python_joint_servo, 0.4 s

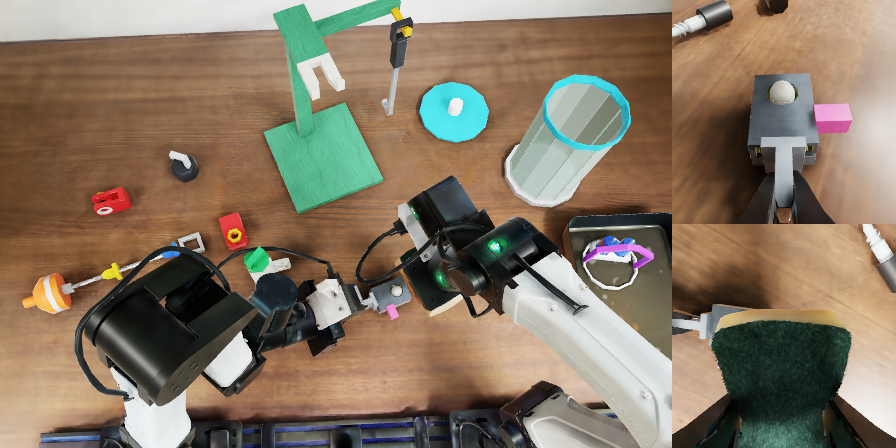R joints 29 70 49 -55 1 2, 214 -128 129, 22 12 -97, 47 -88 0, 41. L joints -42 110 12 68 25 15, 196 -27 27, 29 -84 -46, -94 -34 1, 9. Camera -1 5 890, 36 0 -93, -4 -100 -1
right.servo_j([0.513, 1.224, 0.862, -0.959, 0.011, 0.044])
right.gripper.move(0.041)
left.servo_j([-0.740, 1.926, 0.213, 1.182, 0.444, 0.265])
left.gripper.move(0.009)

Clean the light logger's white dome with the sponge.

right.servo_j([0.646, 1.369, 0.856, -0.814, 0.072, 0.302])
right.gripper.move(0.036)
left.gripper.move(0.000)
